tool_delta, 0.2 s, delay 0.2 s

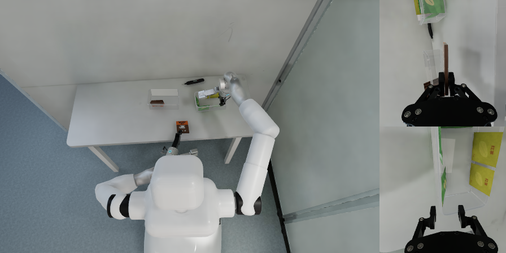R 187 1115 761, -1 96 29, -13 -28 95, 35. L -55 1177 574, 25 29 93, -7 96 -28, 6. Camera 1251, 0 89 46, 100 0 0

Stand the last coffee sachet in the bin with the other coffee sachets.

R500500500500500500501 L483473515487502495494
